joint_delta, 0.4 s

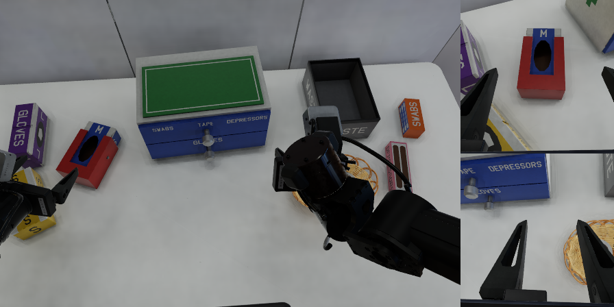R joints 45 91 -60 11 -28 33, 306 -127 188, 79 12 -60, 7 -99 -11, 46. L joints 2 79 -21 -34 -16 10, 319 299 147, 88 -24 -42, -28 -96 -4, 97. Camera 43 -8 686, 47 -2 -88, -5 -100 0

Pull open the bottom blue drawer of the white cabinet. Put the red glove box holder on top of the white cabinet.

R534609426501477522499 L502565485475488504500
